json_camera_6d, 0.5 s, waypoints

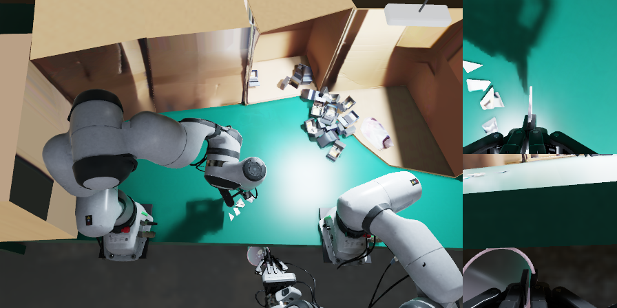R 146 396 1350, -10 -69 72, 99 -1 13, 7. L 22 120 1282, -13 22 97, -47 -87 14, 3. Camera 1284, 1 -42 -91
{"right": {"position": [0.146, 0.396, 1.350], "rotation": [0.078, -0.723, -0.686, 0.992, -0.013, 0.127], "gripper": 0.007}, "left": {"position": [0.022, 0.120, 1.282], "rotation": [-0.873, 0.439, -0.214, -0.472, -0.871, 0.138], "gripper": 0.003}}

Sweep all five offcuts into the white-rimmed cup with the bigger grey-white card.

{"right": {"position": [0.144, 0.400, 1.352], "rotation": [0.077, -0.726, -0.683, 0.992, -0.015, 0.128], "gripper": 0.000}, "left": {"position": [0.022, 0.120, 1.282], "rotation": [-0.873, 0.438, -0.214, -0.471, -0.871, 0.138], "gripper": 0.000}}
